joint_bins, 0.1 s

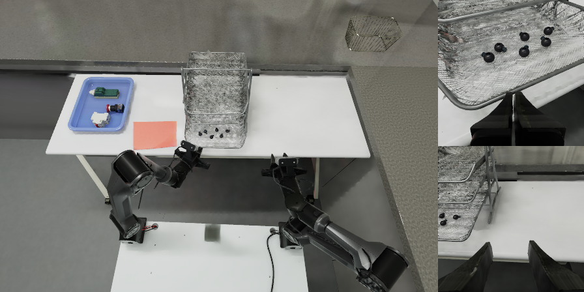R joints 42 43 -9 80 -34 -64, 240 -242 170, 94 9 -34, 9 -100 -1, 40. L joints -44 108 -29 -23 -47 6, 323 66 49, 80 -37 -48, -42 -91 0, 3. Camera -161 -27 978, 48 1 -88, 3 -100 0

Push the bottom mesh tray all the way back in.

128 128 128 128 128 128 103 135 132 120 135 133 127 8
